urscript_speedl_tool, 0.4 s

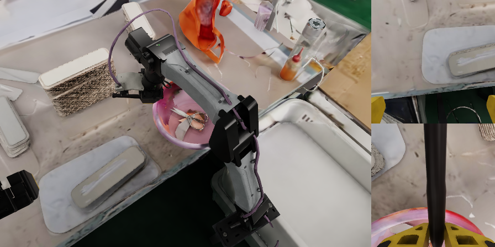R -100 613 456, -28 95 17, -13 -21 97, 13. L -351 499 109, -23 88 41, 86 -1 50, 94. Camera 811, 3 86 50, 100 -4 0

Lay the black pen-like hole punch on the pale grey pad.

speedl(in_tool([0.105, -0.008, 0.193, 0.16, -0.04, -0.67]), a=5) # right
rq_move(255) # right
speedl(in_tool([0.000, 0.000, 0.000, 0.00, 0.00, 0.00]), a=5) # left
rq_move(0) # left
